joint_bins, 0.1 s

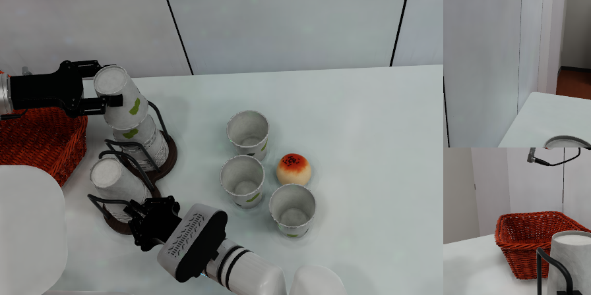R joints -3 118 -137 -67 -35 -28 38, 282 72 94, 49 83 -26, 86 -51 0, 6. L joints -25 -94 95 60 65 68 -91, 421 86 234, 30 -89 -34, -95 -33 1, 50. Camera 5 -195 806, 47 16 -87, 7 -99 -15

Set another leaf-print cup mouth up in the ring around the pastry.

128 128 128 128 128 128 128 0 128 135 127 141 127 127 113 28
